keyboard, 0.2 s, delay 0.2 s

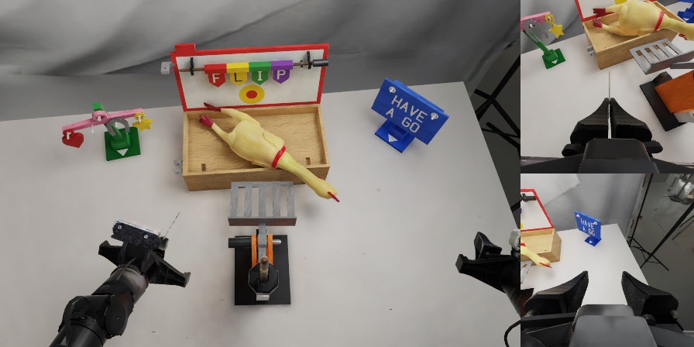R 375 617 171, 14 62 77, 99 0 -17, 52. L -187 748 206, 20 72 67, 94 5 -33, 2. Camera 899, 0 90 43, 100 0 0

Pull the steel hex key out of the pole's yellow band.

R> z2 L> a8 f27 w6 i3 q3 l1 x2
